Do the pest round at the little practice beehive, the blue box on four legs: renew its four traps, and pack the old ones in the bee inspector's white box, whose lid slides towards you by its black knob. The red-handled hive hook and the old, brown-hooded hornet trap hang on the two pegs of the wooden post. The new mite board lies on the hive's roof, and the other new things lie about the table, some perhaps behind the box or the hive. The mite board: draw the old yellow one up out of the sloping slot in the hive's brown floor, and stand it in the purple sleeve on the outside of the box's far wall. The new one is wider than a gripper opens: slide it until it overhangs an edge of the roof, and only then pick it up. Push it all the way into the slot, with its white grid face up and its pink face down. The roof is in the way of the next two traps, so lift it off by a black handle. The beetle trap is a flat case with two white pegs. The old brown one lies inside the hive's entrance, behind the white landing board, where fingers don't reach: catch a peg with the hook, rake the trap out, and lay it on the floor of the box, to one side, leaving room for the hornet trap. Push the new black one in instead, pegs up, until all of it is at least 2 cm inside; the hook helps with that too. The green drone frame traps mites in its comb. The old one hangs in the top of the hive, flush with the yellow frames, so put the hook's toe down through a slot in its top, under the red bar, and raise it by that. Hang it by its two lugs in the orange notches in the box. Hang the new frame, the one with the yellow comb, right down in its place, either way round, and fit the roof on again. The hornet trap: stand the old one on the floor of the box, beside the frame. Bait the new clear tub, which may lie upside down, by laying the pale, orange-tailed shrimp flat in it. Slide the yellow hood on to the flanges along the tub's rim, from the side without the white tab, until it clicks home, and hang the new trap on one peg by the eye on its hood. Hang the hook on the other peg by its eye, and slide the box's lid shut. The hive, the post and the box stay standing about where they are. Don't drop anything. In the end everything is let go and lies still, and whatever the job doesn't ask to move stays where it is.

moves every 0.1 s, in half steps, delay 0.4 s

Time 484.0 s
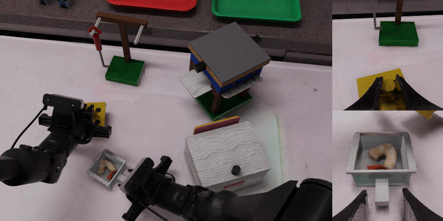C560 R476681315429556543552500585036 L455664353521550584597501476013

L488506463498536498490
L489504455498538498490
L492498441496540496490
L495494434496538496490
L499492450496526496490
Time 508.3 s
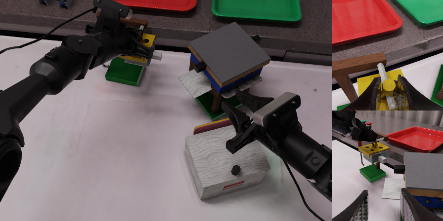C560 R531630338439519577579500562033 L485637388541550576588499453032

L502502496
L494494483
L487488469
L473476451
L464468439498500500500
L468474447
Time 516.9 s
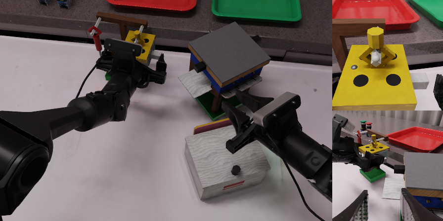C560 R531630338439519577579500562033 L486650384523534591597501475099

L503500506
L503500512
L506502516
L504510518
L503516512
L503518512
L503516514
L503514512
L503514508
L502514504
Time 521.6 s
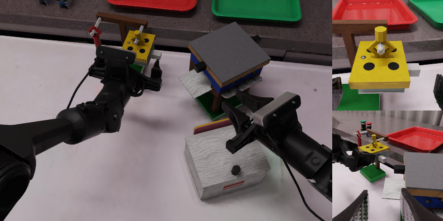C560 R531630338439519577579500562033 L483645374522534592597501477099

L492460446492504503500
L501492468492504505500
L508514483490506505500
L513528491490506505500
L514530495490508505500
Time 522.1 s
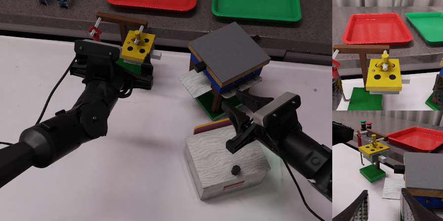C560 R531630338439519577579500562033 L479625362520530593598500479099

L516528494492508505500
L514526495492508505500
L514522497492506503500
L510518497494506503500
L506514499
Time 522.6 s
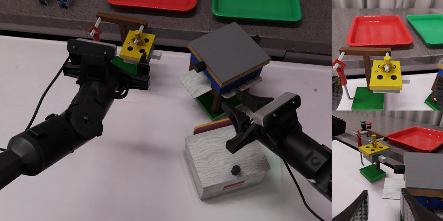C560 R531630338439519577579500562033 L478624361519531593598500480099

L502510502
L500506502
hold
hold
hold
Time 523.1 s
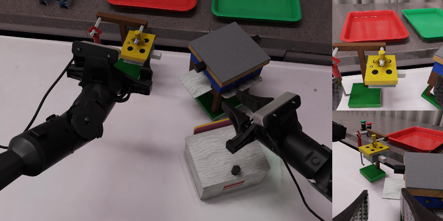C560 R531630338439519577579500562033 L480626360523534591597502476099

hold
hold
hold
hold
hold
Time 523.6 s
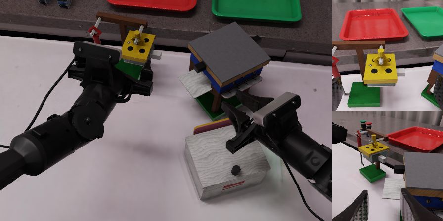C560 R531630338439519577579500562033 L480627360523534591597501476099

hold
hold
hold
hold
hold
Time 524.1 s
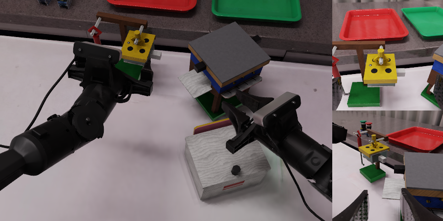C560 R531630338439519577579500562033 L480627360523534591597501476099

hold
hold
hold
hold
hold
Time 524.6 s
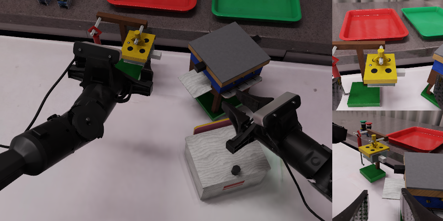C560 R531630338439519577579500562033 L480627360523534591597501476099

done
